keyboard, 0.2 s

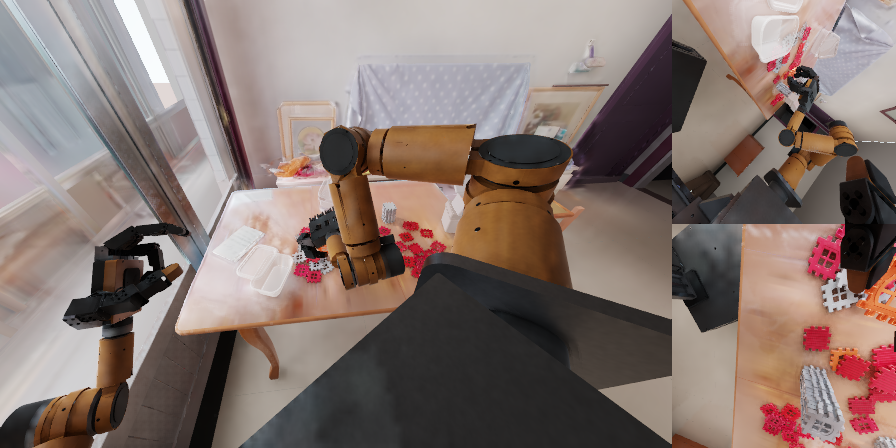R -31 600 542, 15 99 -7, -38 0 -92, 50, tips -93 -73 150, -112 -134 150, -79 -142 150, -38 -90 42, -19 -109 35. L -334 357 302, 97 -2 26, -26 -10 96, 69, tips -94 70 152, -117 143 154, -92 160 151, -37 91 42, -18 109 35. Base. Head -38 42. Camera 686, 0 66 75, 100 0 0

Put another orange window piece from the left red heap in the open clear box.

R> a5 r10 w4 x1 L> x1
